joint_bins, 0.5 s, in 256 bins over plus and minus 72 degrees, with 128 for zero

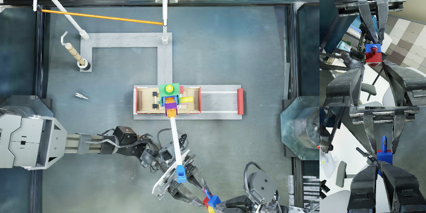R joints 45 -17 28 137 -50 -58, -190 -125 243, 0 74 -68, 55 -56 -62, 0. L joints -7 33 18 27 -76 -54, -178 -95 202, -55 -77 33, -55 63 55, 25. Camera -3 4 857, 8 2 -100, 1 -100 -2

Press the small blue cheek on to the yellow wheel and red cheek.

128 128 130 127 129 130 0 129 126 128 130 131 126 0
